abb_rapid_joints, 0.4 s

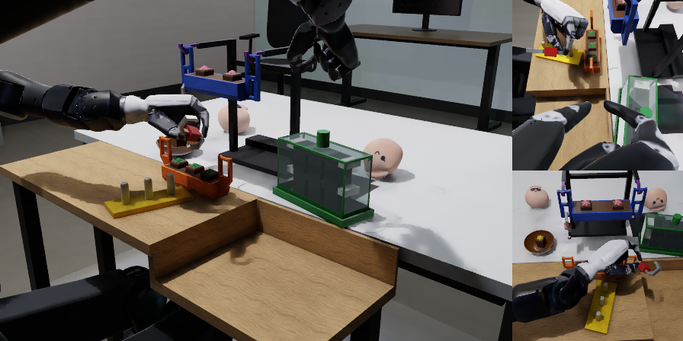R joints -105 -68 118 3 76 6 4, 514 -246 279, 1 70 -71, 100 -1 0, 13, tips -4 99 166, -4 132 182, -15 93 120, -33 96 122, -55 97 119. L joints -53 28 -70 -6 -11 16 21, 437 -89 148, -7 -83 -56, 80 -38 46, 4, tips 0 117 156, 0 146 165, 8 104 106, 27 105 107, 46 109 110. Camera -155 -801 418, 67 66 -34, 70 -72 -1
T_ROB_R: MoveAbsJ [-105.1,-68.1,118.3,3.3,76.5,5.6,4.4], vmax, fine, tool0;
T_ROB_R: g_MoveTo 13.0;
T_ROB_R: Set_thumb [-3.6,99.3,166.3];
T_ROB_R: Set_index [-3.6,132.1,182.3];
T_ROB_R: Set_middle [-15.5,92.8,119.7];
T_ROB_R: Set_ring [-33.3,95.6,122.1];
T_ROB_R: Set_little [-54.7,96.5,119.4];
T_ROB_L: MoveAbsJ [-53.4,27.9,-69.5,-6.4,-10.8,16.4,21.3], vmax, fine, tool0;
T_ROB_L: g_MoveTo 4.0;
T_ROB_L: Set_thumb [0.0,116.7,156.1];
T_ROB_L: Set_index [0.1,146.0,165.0];
T_ROB_L: Set_middle [8.4,103.8,106.2];
T_ROB_L: Set_ring [27.1,104.9,106.9];
T_ROB_L: Set_little [45.7,109.4,109.6];

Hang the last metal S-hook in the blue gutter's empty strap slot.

T_ROB_R: g_MoveTo 18.0;
T_ROB_R: Set_thumb [-3.6,99.9,166.0];
T_ROB_R: Set_index [-3.6,131.9,182.3];
T_ROB_L: MoveAbsJ [-49.4,23.2,-62.0,0.2,-20.8,14.8,23.6], vmax, fine, tool0;
T_ROB_L: g_MoveTo 0.0;
T_ROB_L: Set_thumb [0.0,116.5,156.2];
T_ROB_L: Set_index [0.1,146.2,165.1];
